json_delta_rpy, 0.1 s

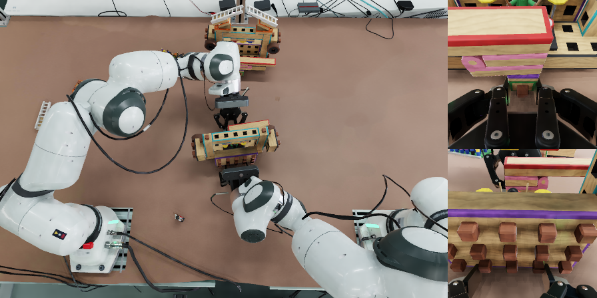R 234 20 22, 77 11 -63, 15 -99 1, 78. L 367 38 21, -74 -6 -67, -11 99 4, 32. Camera -49 58 1044, 33 1 -95, 1 -100 -1

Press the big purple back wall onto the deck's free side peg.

{"right": {"position": {"x": 4.9, "y": 3.6, "z": 0.1}, "grip": 1.00}, "left": {"position": {"x": -0.1, "y": 0.6, "z": 0.2}, "grip": 0.57}}
